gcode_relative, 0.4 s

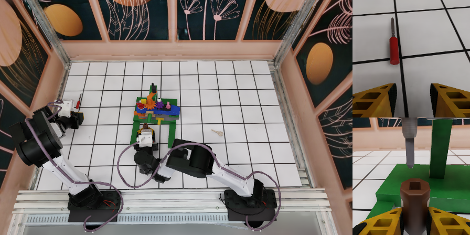R 291 118 49, 100 7 -4, 7 -100 -1, 22. L 383 450 36, 79 -14 -59, -14 -99 5, 33. Camera -167 -5 967, 49 -1 -87, -1 -100 1

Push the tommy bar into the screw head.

T1 G91 G1 X0.0 Y-0.7 Z1.1 A0.8 B-0.2 C-0.4 S0.0
T2 G91 G1 X0.2 Y0.2 Z-0.8 A-0.1 B0.1 C0.2 S32.8
